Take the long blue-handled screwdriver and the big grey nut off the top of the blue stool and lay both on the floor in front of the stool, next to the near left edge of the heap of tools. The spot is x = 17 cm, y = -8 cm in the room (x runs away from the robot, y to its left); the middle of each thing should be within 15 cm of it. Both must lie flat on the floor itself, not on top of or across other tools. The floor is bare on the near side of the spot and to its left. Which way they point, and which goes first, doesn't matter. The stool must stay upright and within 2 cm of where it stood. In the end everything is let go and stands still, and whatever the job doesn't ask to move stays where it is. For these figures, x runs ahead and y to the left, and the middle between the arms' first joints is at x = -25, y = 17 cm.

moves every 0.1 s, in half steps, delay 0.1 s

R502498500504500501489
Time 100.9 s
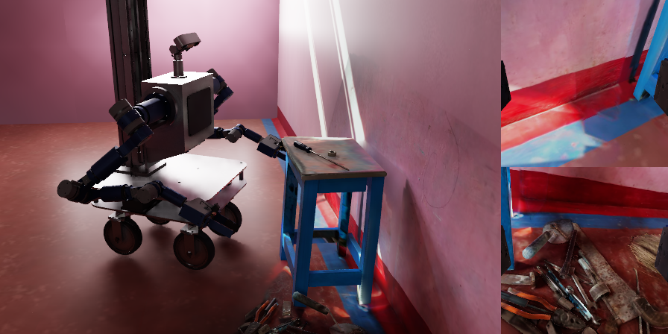C521 R484694611587539469479473406086e346674644 L552694796586539468466499406086e419677846

R507494507506496501489 L502496498
R513492510512494504500 L504496499
R517488510519492507500 L502496498
R524482513527490508500 L502496498
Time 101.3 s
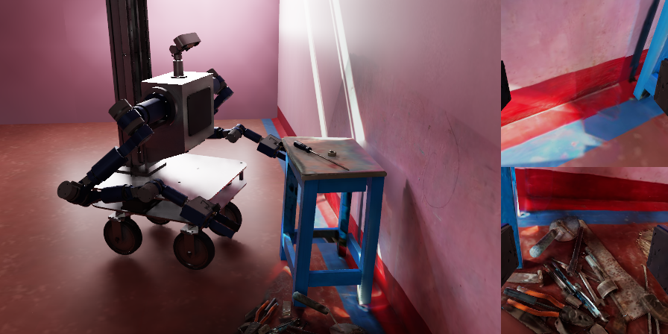C521 R486693611586544475482482403077e350675637 L552694796586539468466499406086e418677846

R530478516531488510500e558512419
R533472521539486511500
R535468523544484514500
R534456531544484516500
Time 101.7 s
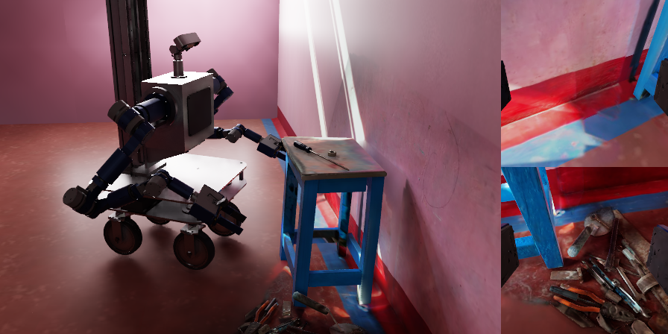C521 R493688615583556499491512401076e364676619 L552694796586539468466499406086e418677846

R533446539544486516500
R530434549544490518500
R526426556543490522500
R523416566541492522500
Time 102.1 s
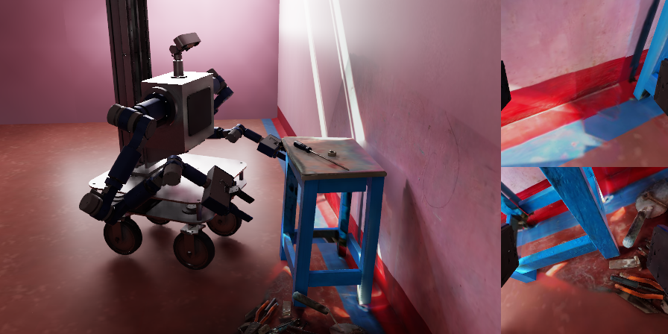C521 R500675625573563526493545411076e387671602 L552694796586539468466499406086e419677846

R518408573539494524500
R517402579537494525500
R517398579535496525500
R522404576529502524500
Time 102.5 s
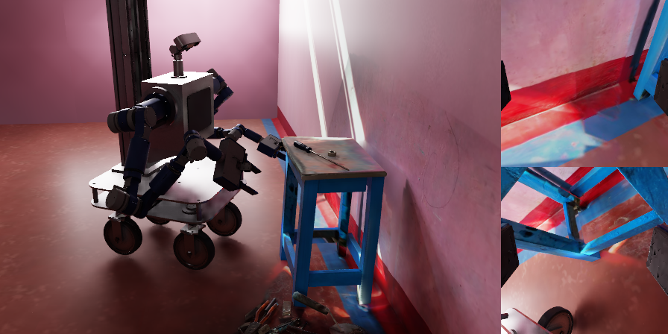C521 R504655641560564548483569429076e413659594 L552694796586539468466499406086e419677846

R524412572521506523500
R529424569509510521500
R534432563501516522500
R540442558489522523500
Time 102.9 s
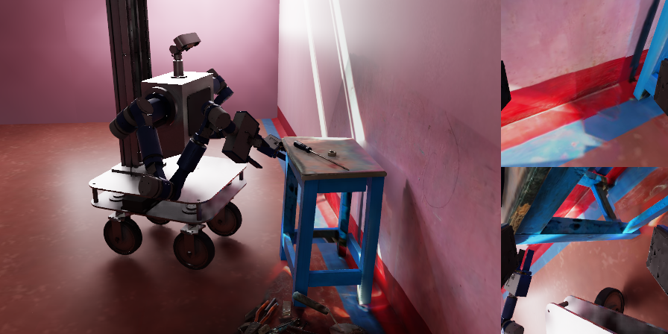C521 R511638656553569550463571441076e439644598 L552694796586539468466499406086e419677846

R543450552479526523500
R548456549471530522500
R550458547467532522500
R548462545464534523500
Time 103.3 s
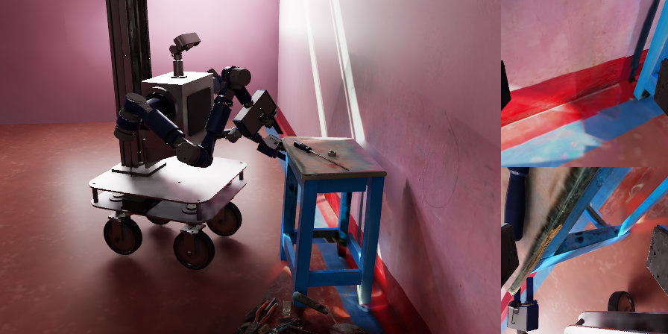C521 R522630667546585524437551442076e461620614 L552694796586539468466499406086e419677846

R548462545464532523500
R543464536469528520500
R533468535473526518500
R527476526480520513500
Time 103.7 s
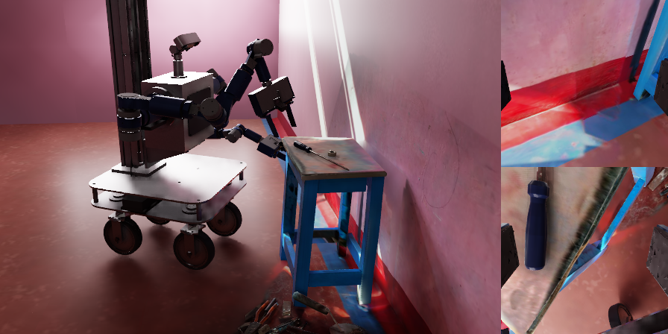C521 R531623676532594494417525450076e470597637 L552694796586539468466499406086e419677846

R521478521484514510500
R512484512489510509500
R505490507491506505500
R502494500
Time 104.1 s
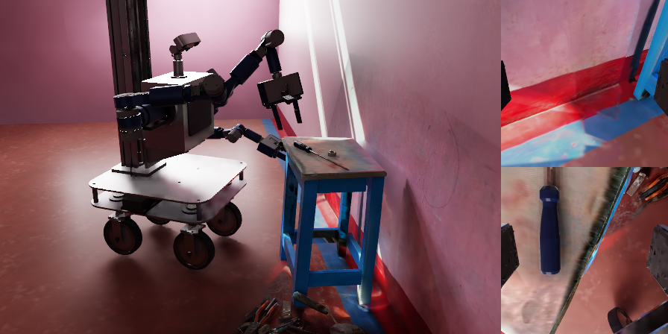C521 R534621679525595484412516455076e470585652 L552694796586539468466499406086e419677846

R499496496
R499496496
R499496496
R498496498
R498498498
hold
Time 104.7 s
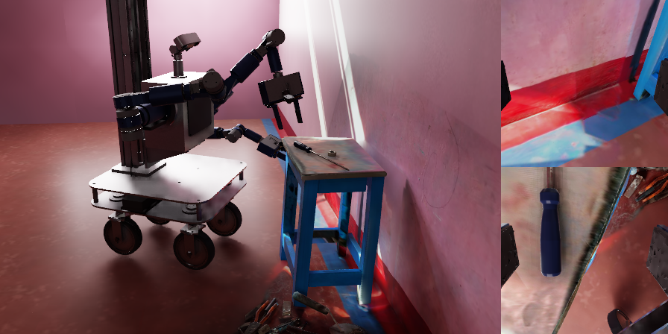C521 R535620679526595483412516455076e469584653 L552694796586539468466499406086e419677846

hold
hold
R506508503502500500464
R514516504504500501464
R529536512510498503487
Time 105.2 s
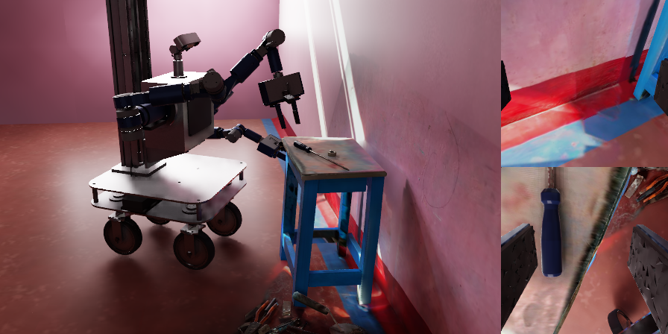C521 R536622679526595484412516455044e469585654 L552694796586539468466499406086e419677846

R542552520513498506500
R542560518513500506500
R538562517514498504500
R529558510508498503500
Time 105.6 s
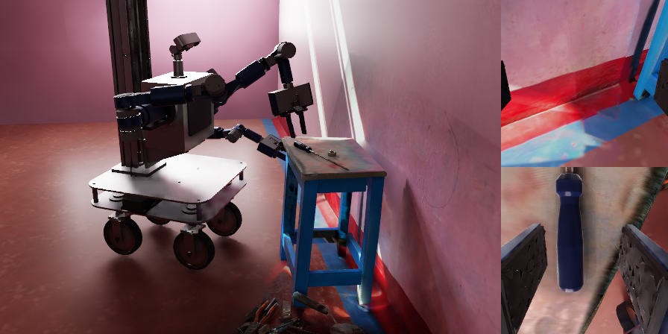C521 R545634683522597494412517455041e470587657 L552694796586539468466499406086e419677846

R518552502
R510538501
R506528499
R504518499
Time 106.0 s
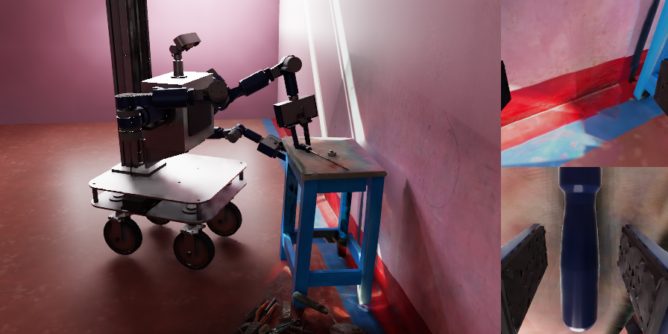C521 R547643684521598495412517455041e471591658 L552694796586539468466499406086e419677846

R502510502
hold
hold
hold
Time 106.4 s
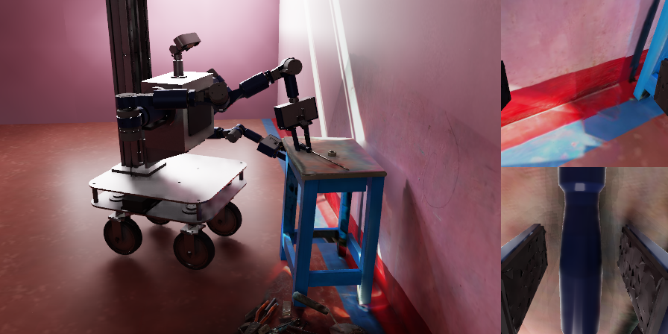C521 R548644684521598495412517455041e471593658 L552694796586539468466499406086e419677846

hold
R500500500502500500460
R500500500502500500460
R500500498500500500478
R500500498500500500478
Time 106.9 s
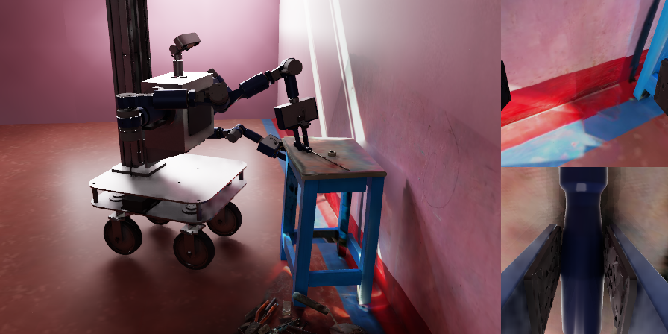C521 R548644684521598496412517455023e471593657 L552694796586539468466499406086e419677846

R500500500500500500478
R498494500
R496488499
R490478499
R486466498
R480458495500496500490
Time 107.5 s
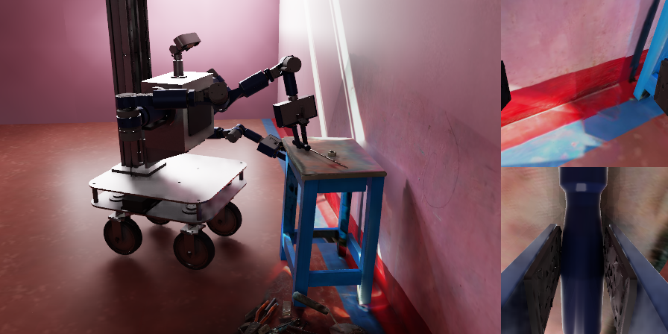C521 R546640683521598495412517455023e471592656 L552694796586539468466499406086e419677846

R475456492500492500490
R469464488498480500490
R466472483496470497490
R463486477494460499490
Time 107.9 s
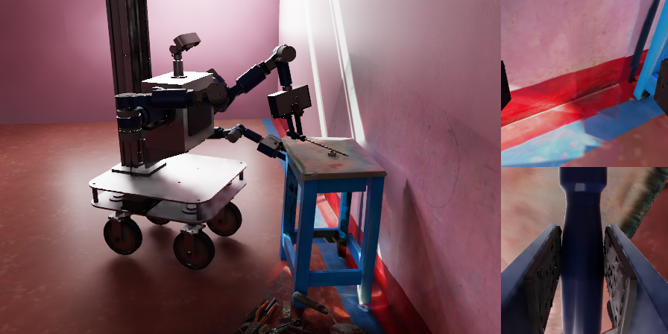C521 R539631682523597498420517443023e471593649 L552694796586539468466499406086e419677846

R461498472492452499490
R460502470492450499490
R458502468494448499490
R458502470494448499490
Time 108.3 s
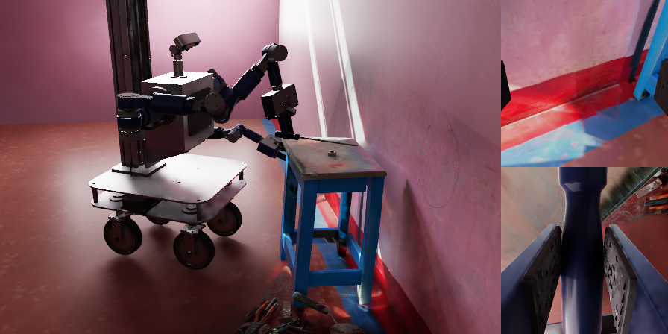C521 R530631676524597501448514415023e471599638 L552694796586539468466499406086e419677846

R460504470492448501490
R460502470492450499490
R458502470494450499490
R458502470492448499490
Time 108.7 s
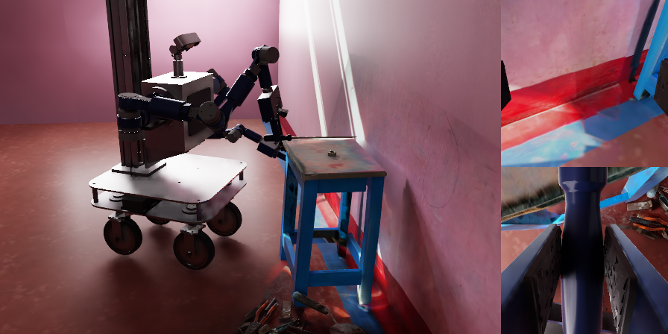C521 R521632669523597505487508401023e469604627 L552694796586539468466499406086e419677846

R458502470492448499490
R458502470494448499490
R460502470494448499490
R460502470492450499490
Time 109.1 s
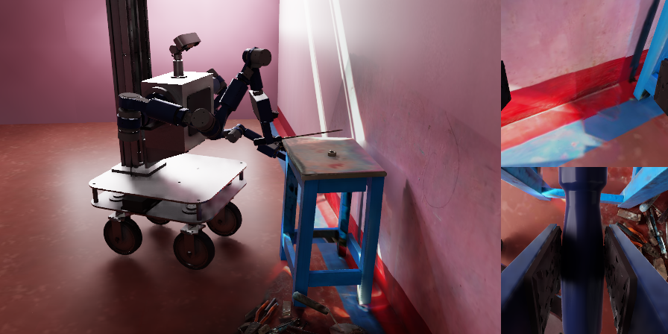C521 R512632663521597509528503404023e465606618 L552694796586539468466499406086e419677846

R458502470492450499490
R458502470492448501490
R458502470492448501490
R458502470494448499490
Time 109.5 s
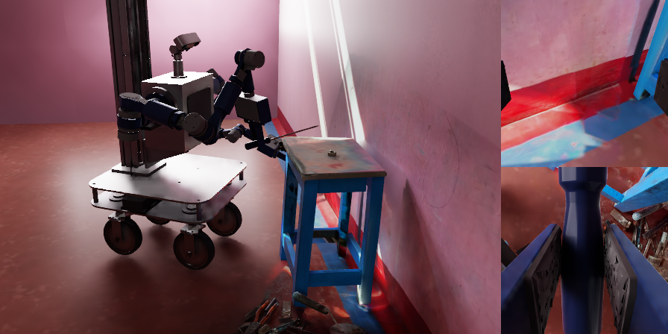C521 R503632657517598511564497423023e461608610 L552694796586539468466499406086e419677846

R458504470494450499490
R460520466494456499490
R465534465494462499490
R467560461494472497490e453534447
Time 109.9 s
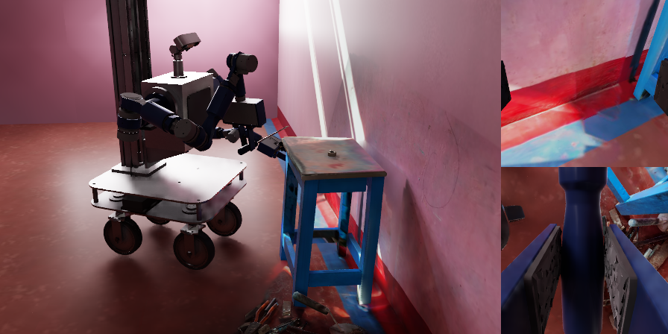C521 R494636650514598512586494450023e454613602 L552694796586539468466499406086e419677846

R470580455494480497490e442548441
R474598452496488497490
R477612450498494498490
R475618448496494499490
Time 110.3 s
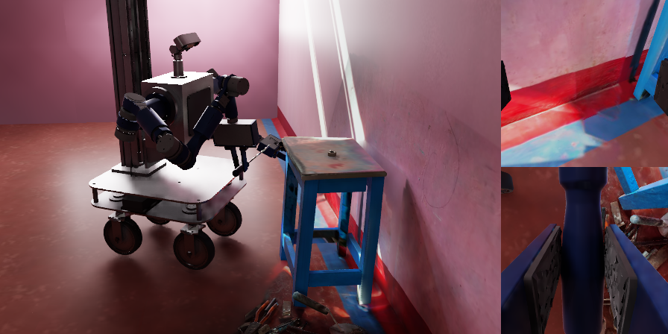C521 R489657641516598511591490460023e441624591 L552694796586539468466499406086e419677846

R475616448496494499490
R476618452498496498490
R476620456498496500490
R480620467499496504490e428554494
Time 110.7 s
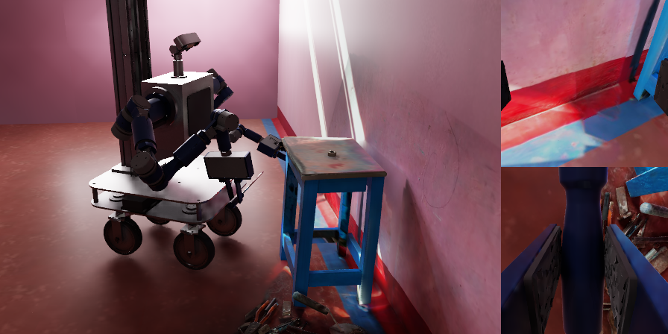C521 R484682630517598510593487465023e423637584 L552694796586539468466499406086e419677846

R485622476e443556504
R489626488503500508490
R491628495503500510490
R494628501503500510490
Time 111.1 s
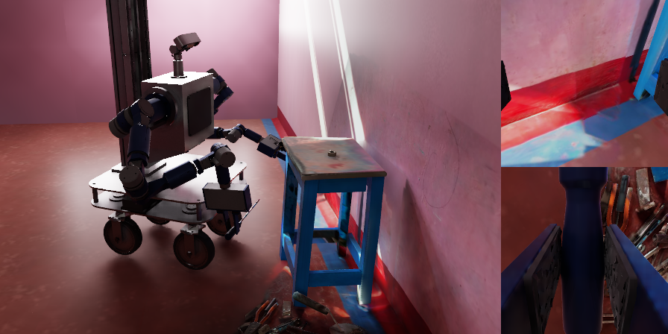C521 R482709627512599511594492466023e413647585 L552694796586539468466499406086e419677846

R494628503504500513490
R496626501505500511490
R495626503505500511490
R495624503503500510490
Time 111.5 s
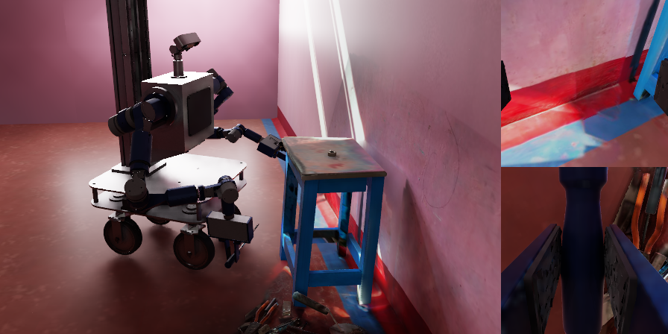C521 R481737626504599513594501466023e411658593 L552694796586539468466499406086e419677846

R498622502503500508490e507552551
R497616504503500506490e507550553
R497610506
R497596504
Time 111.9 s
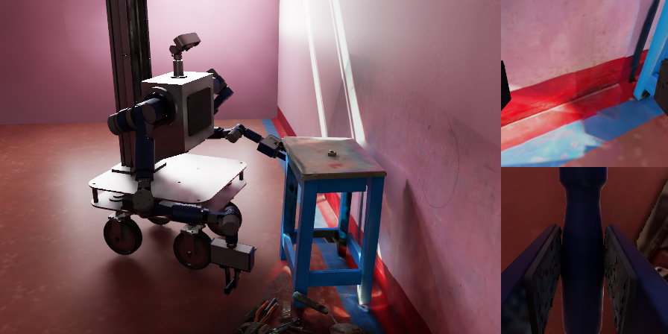C521 R480763627498599515594507466023e414667602 L552694796586539468466499406086e419677846

R498586502502502502490
R498568500
R502550502
R502532502
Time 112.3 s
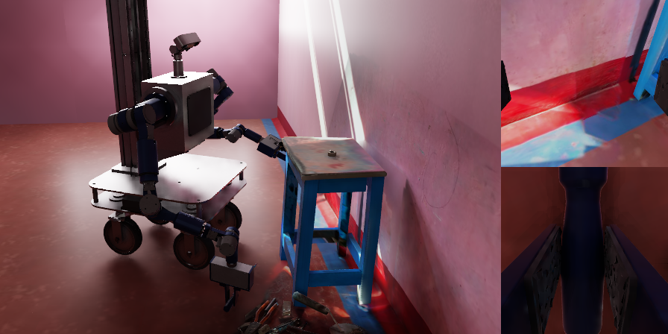C521 R480778627498599516594508466023e416671609 L552694796586539468466499406086e419677846

R502520502
R502510500
R500504500
hold
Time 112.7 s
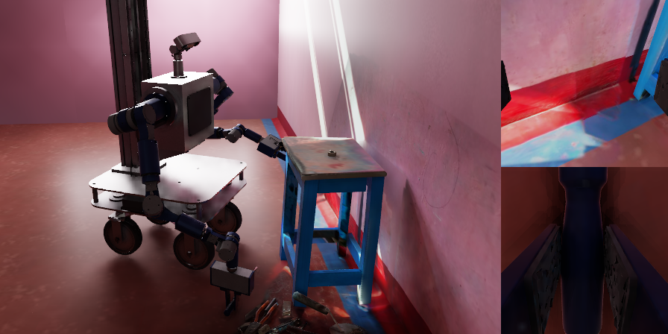C521 R480781627498599516594508466023e418672611 L552694796586539468466499406086e419677846

hold
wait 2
R500500500500500500521
R500498500500500500521
R500494500500500500511
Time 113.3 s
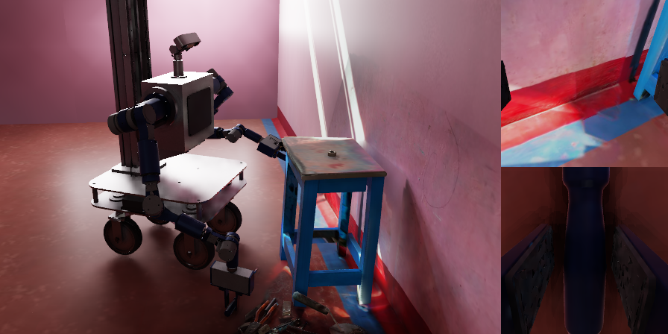C521 R480781627498599516594508466043e417672611 L552694796586539468466499406086e419677846

R500490498
R500474498
R501462496
R502442498506504497532
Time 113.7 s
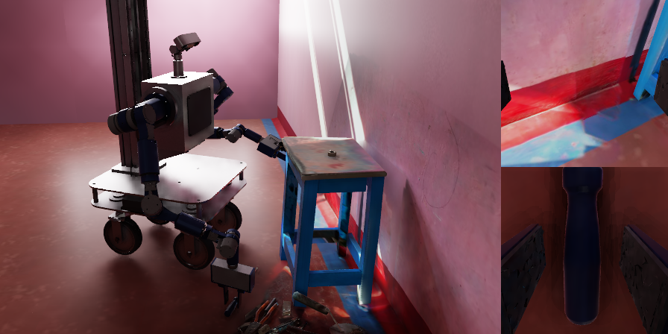C521 R481776627498599516594507466043e416671608 L552694796586539468466499406086e419677846

R506422501511510495532
R510404501515516494509
R509394507521520493500
R509386507525522491500
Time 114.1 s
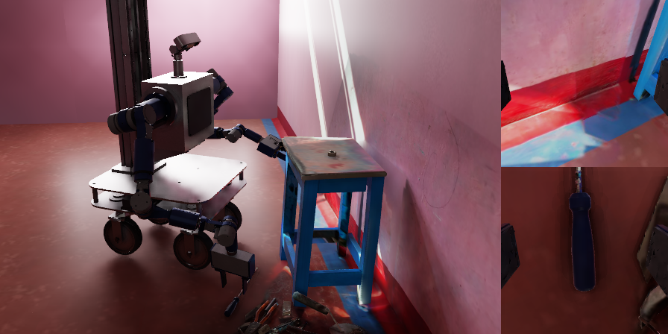C521 R483755628505596528589508456075e409667600 L552694796586539468466499406086e419677846

R512380512528524490500
R513378510528526490500e456482472
R513380510525526491500e459486478
R512380514527526492500
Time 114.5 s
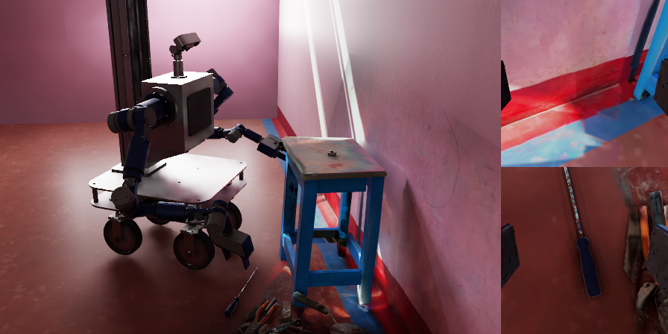C521 R487728631520587545580512441075e400662593 L552694796586539468466499406086e419677846

R512380514528524490500
R512380512528524490500
R516378512526526489500
R521382511521526493500
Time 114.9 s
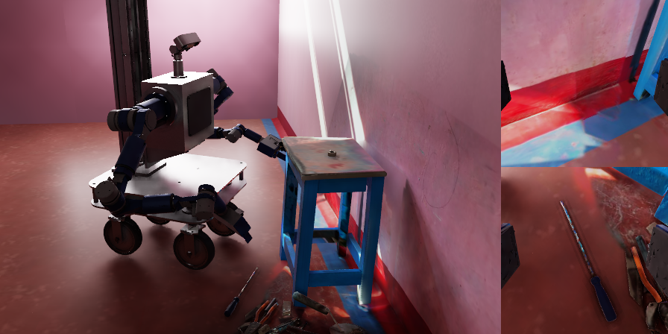C521 R490701633537574556568520429075e393657588 L552694796586539468466499406086e419677846

R525384512517522494500
R535384513510520497500
R541386512506522501500e546482488
R547386511502520500500e564478489
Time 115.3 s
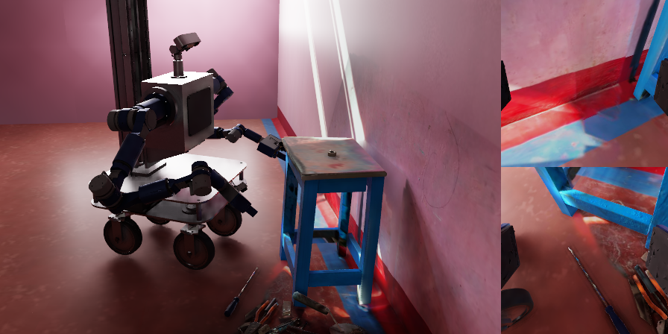C521 R497676636548568556554527420075e397651584 L552694796586539468466499406086e419677846

R551386511500518502500
R553384509498520502500
R553384511498520502500
R557392514498518502500
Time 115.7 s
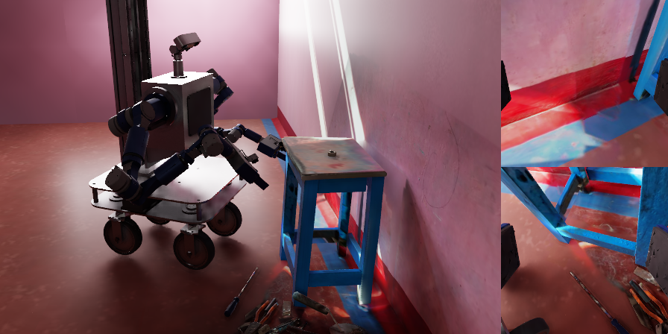C521 R509652638554569548541528413075e415642583 L552694796586539468466499406086e419677846

R560398516495518503500
R569414526492514503500
R578428533490512503500
R589450543487510504500
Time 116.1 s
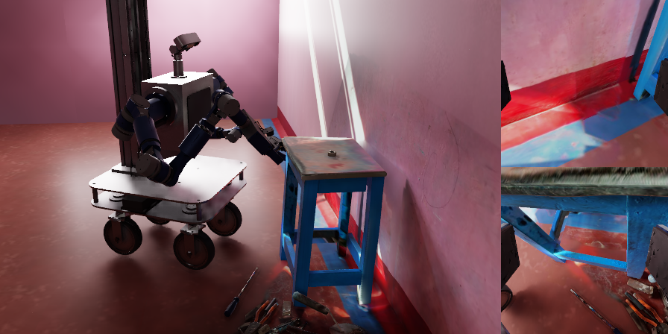C521 R524633643557573537529525408075e438629590 L552694796586539468466499406086e419677846

R600464552483508504500
R601476557481506505500
R605480557481506507500
R603480557481506505500
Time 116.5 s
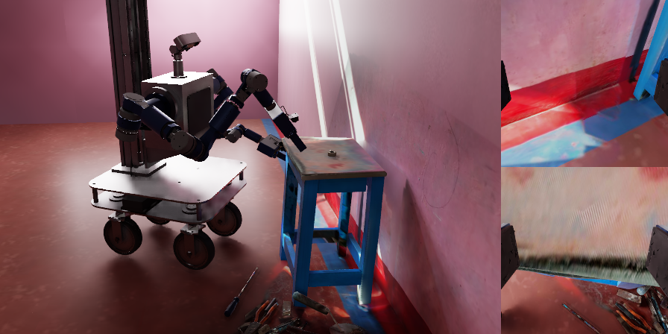C521 R546628654555580524522514403075e458614608 L552694796586539468466499406086e419677846

R599480556481506505500
R582484546485504504500
R563486539488502502500
R541492524492502503500
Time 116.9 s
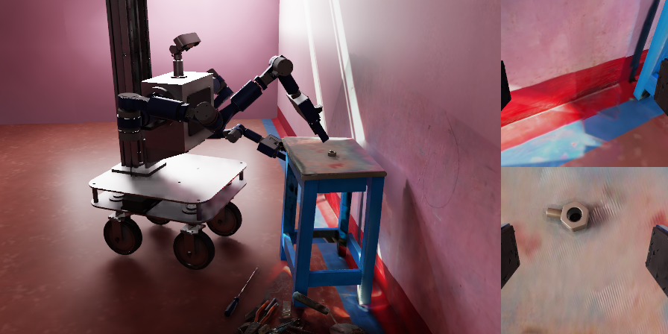C521 R565626663552584512518502402075e468600627 L552694796586539468466499406086e419677846

R524494517
R511498506
hold
hold
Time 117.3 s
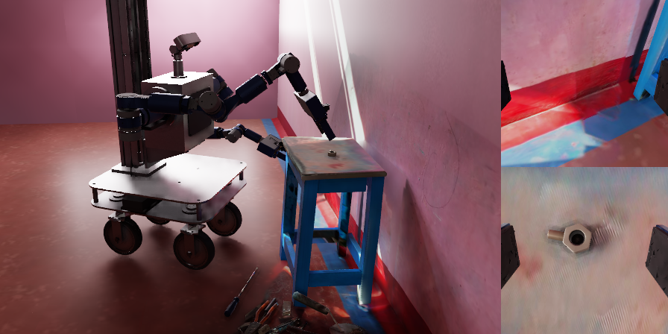C521 R568625665552585510518501402075e470595634 L552694796586539468466499406086e419677846

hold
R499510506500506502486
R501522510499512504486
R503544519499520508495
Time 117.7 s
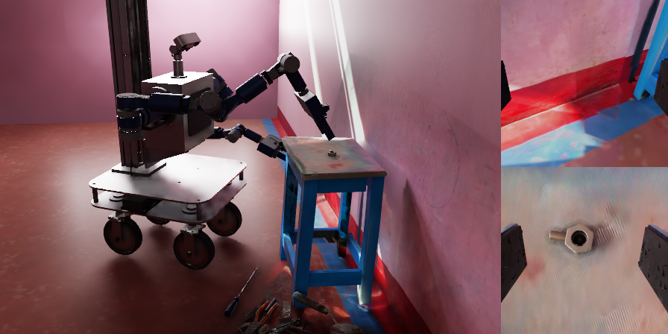C521 R568627667551585508514501401063e470595637 L552694796586539468466499406086e419677846

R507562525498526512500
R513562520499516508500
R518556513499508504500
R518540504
